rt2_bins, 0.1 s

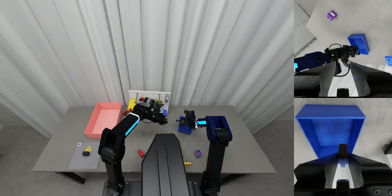R 472 -241 88, 56 -4 -83, 22 97 10, 17. L 343 -35 304, 8 -73 -68, 61 57 -54, 30. Camera -105 74 996, 70 1 -72, -1 -100 -1

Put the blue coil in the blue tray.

0 129 126 126 127 131 127 255 128 128 128 128 128 128 160
